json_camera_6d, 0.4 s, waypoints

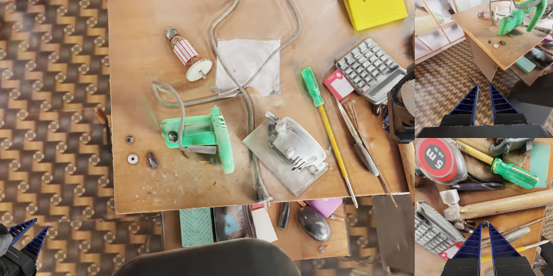R 403 -32 1003, 12 17 98, 1 98 -17, 18. L -338 177 902, 41 -53 74, 85 52 -10, 28. Camera 1012, 0 -17 -99
{"right": {"position": [0.403, -0.032, 1.003], "rotation": [0.993, -0.032, -0.115, 0.012, 0.985, -0.173], "gripper": 0.018}, "left": {"position": [-0.338, 0.177, 0.902], "rotation": [0.336, -0.667, -0.665, 0.847, 0.522, -0.096], "gripper": 0.028}}

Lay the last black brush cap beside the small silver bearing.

{"right": {"position": [0.404, -0.039, 0.974], "rotation": [0.993, -0.033, -0.117, 0.013, 0.986, -0.167], "gripper": 0.000}, "left": {"position": [-0.338, 0.177, 0.902], "rotation": [0.337, -0.667, -0.664, 0.847, 0.523, -0.096], "gripper": 0.029}}
